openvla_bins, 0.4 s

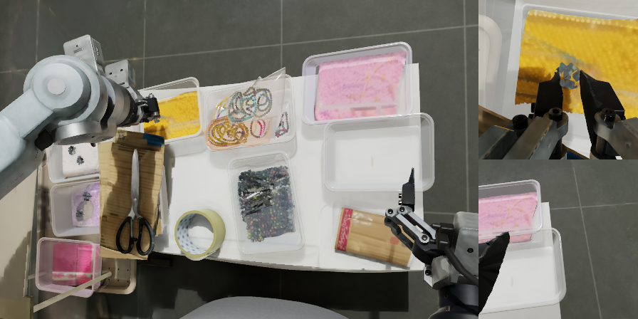R 256 16 439, 27 -76 59, 94 8 -33, 92. L -172 -87 756, 14 -1 99, 96 -24 -14, 13. Camera 700, -33 -4 -94

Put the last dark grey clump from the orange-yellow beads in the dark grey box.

128 128 128 128 128 128 255 165 169 75 142 134 143 0
